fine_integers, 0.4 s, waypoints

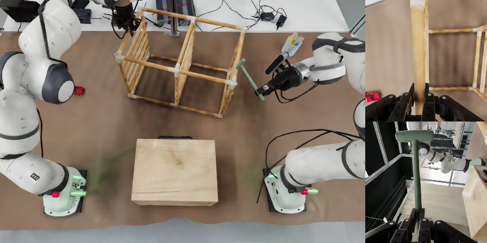R 246 -313 439, -47 87 15, 4 19 -98, 12. L 646 213 333, 0 0 -100, -27 -96 0, 19. Camera -205 -8 1160, 42 -2 -91, -2 -100 2
24647,-31285,43870,-13598,-4393,3106,1180,64625,21337,33277,-31103,4266,39,1884

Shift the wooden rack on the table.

24685,-31381,43901,-13582,-4365,3099,14,62517,24450,34765,-31216,3332,-11,21
